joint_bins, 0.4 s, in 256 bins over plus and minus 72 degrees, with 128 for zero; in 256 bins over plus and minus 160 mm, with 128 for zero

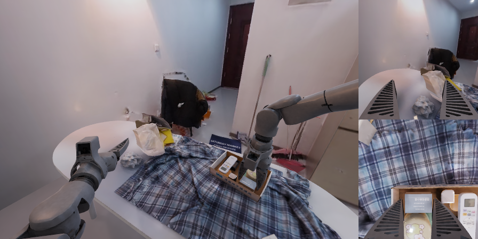R joints 48 -53 -147 -100 6 9 54, 331 -293 47, 0 1 -100, 69 72 1, 72. L joints 106 -3 -6 -159 -2 44 3, 360 300 256, 97 15 -17, 15 -99 0, 119. Base. Camera -124 25 605, 89 0 -46, -1 -100 -1

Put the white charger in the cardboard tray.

130 127 128 127 128 128 129 151 128 128 128 128 128 128 128 252 128 128 128
